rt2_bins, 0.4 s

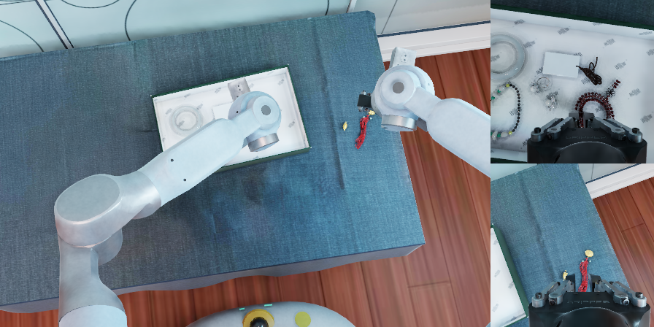R 544 -311 128, 27 -7 -96, -34 -94 -3, 20. L 563 -44 16, 22 0 -97, 21 -98 5, 8. Camera 133 25 1274, 28 -4 -96, -14 -99 0

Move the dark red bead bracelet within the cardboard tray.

0 128 128 128 128 128 128 206 129 128 128 128 128 128 202
